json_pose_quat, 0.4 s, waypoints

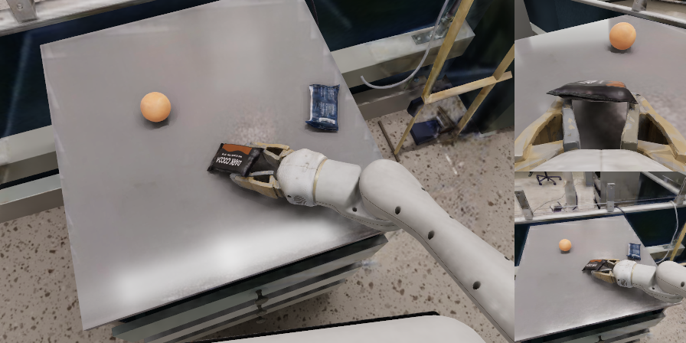R 485 -5 34, 47 84 -28, 87 -49 0, 54. Camera 154 4 740, 40 -4 -91, -12 -99 -1
{"arm": {"position": [0.485, -0.005, 0.034], "rotation": [0.303, -0.689, -0.406, -0.518], "gripper": 0.054}}

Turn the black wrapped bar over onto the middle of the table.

{"arm": {"position": [0.474, -0.025, 0.014], "rotation": [0.289, -0.706, -0.416, -0.496], "gripper": 0.082}}
